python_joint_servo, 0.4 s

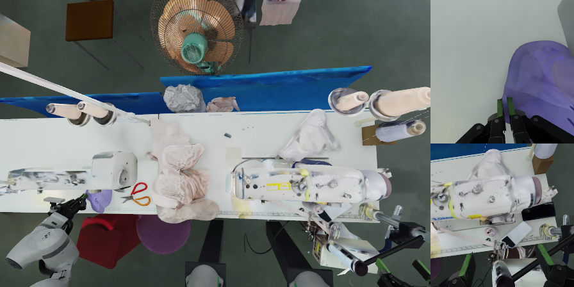R joints -4 -63 -9 -161 -4 127 -6, 347 -313 395, 49 0 -87, -1 -100 0, 88. L joints 69 52 -6 -83 -38 142 96, 395 908 24, 50 0 -87, 0 -100 0, 9. Camera 625 113 912, 6 9 -99, 0 -100 -9
right.servo_j([-0.061, -1.108, -0.149, -2.813, -0.074, 2.216, -0.100])
right.gripper.move(0.088)
left.servo_j([1.206, 0.910, -0.110, -1.452, -0.665, 2.476, 1.675])
left.gripper.move(0.009)

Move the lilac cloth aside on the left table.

right.servo_j([-0.028, -0.738, -0.005, -2.670, -0.024, 2.320, 0.115])
right.gripper.move(0.075)
left.servo_j([1.198, 0.835, -0.100, -1.498, -0.658, 2.460, 1.642])
left.gripper.move(0.035)
